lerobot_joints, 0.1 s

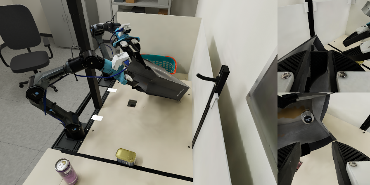R joints 32 66 -75 0 54 -1, 294 -101 316, 65 41 -64, 54 -84 0, 49. L joints -39 58 -66 -13 28 14, 266 46 391, 69 -69 -24, -71 -71 0, 25. Camera 464 -750 825, -16 73 -67, 98 22 0
{"right_j1.pos": 32.1, "right_j2.pos": 65.7, "right_j3.pos": -75.3, "right_j4.pos": 0.1, "right_j5.pos": 53.7, "right_j6.pos": -1.1, "right_grip.pos": 54, "left_j1.pos": -39.1, "left_j2.pos": 57.8, "left_j3.pos": -65.9, "left_j4.pos": -13.3, "left_j5.pos": 28.4, "left_j6.pos": 14.0, "left_grip.pos": 28}

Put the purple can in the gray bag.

{"right_j1.pos": 27.2, "right_j2.pos": 63.5, "right_j3.pos": -75.0, "right_j4.pos": -0.4, "right_j5.pos": 57.0, "right_j6.pos": -0.8, "right_grip.pos": 69, "left_j1.pos": -39.1, "left_j2.pos": 57.8, "left_j3.pos": -65.9, "left_j4.pos": -13.3, "left_j5.pos": 28.4, "left_j6.pos": 14.0, "left_grip.pos": 0}
